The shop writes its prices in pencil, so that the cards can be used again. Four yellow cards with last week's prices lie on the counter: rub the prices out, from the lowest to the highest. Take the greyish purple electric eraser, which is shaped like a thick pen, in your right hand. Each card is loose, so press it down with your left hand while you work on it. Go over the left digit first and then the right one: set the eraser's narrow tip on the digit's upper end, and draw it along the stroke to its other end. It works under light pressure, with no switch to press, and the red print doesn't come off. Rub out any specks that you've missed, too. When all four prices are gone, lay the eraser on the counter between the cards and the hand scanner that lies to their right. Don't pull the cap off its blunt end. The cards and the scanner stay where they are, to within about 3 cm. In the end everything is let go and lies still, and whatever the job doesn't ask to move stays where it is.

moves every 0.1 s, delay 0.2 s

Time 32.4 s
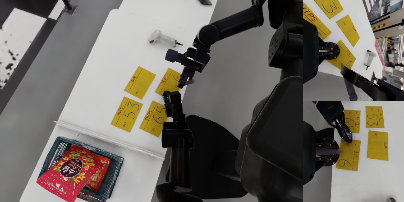C574 R539746349486598486535518592021e613640377 L519754339480561577597501525000e527673214

R495500528 L502503498
R495504532 L502503498
R496504532 L502503498
R497505518 L502503498
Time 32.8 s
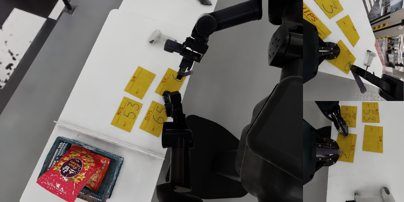C574 R537746361486598486535518592021e611638379 L519754339480561577597501525000e527673214

R499507508 L502503498
R499508503 L502503498
R499507500 L502503498
R498504489 L502503498
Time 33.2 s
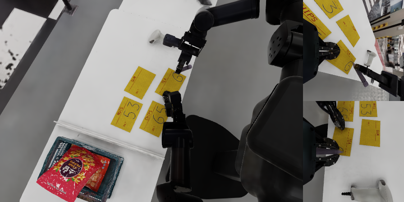C574 R536748369486598487535517592021e610638379 L519754339480561577597501525000e527673214

R497502480 L502503498
R503502474 L502503498
R510502476 L502503498
R516502480 L502503498
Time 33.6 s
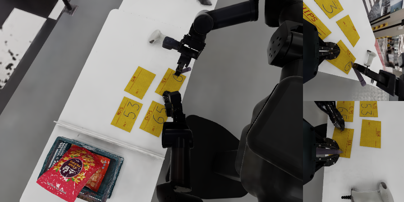C574 R536749365485598488536517592021e610640379 L519754339480561577597501525000e527673214

R518502483 L502503498
R521502486 L502503498
R523502488e514493499 L502503498
R524502497e512489501 L502503498
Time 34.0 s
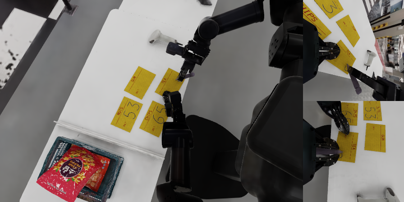C574 R540749358485598488536517592021e614638379 L519754339480561577597501525000e527673214

R523502505 L502503498
R516502516 L502503498
R509502522 L502503498
R498502524 L502503498
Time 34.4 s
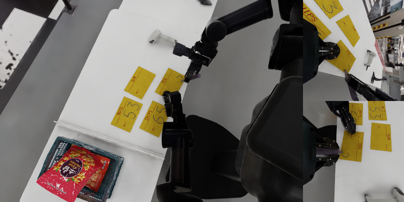C574 R548749357485598486535518592021e618633380 L519754339480561577597501525000e527673214

R489502524 L502503498
R480502512 L502503498
R476502503 L502503498
R483502490 L502503498
